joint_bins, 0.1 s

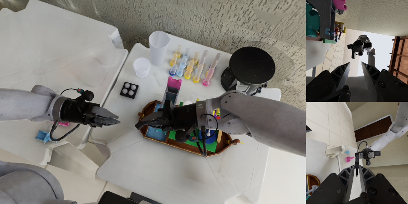R joints 9 -56 -42 -104 -10 -38 -16, 269 97 310, -31 90 -31, 19 38 91, 8. L joints -26 -13 85 -101 -119 33 -76, 239 177 315, 11 -99 5, 13 7 99, 29. Camera 100 12 897, 37 13 -92, 34 -94 0

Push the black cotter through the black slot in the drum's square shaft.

128 128 128 128 128 128 128 0 134 127 126 128 126 127 127 85
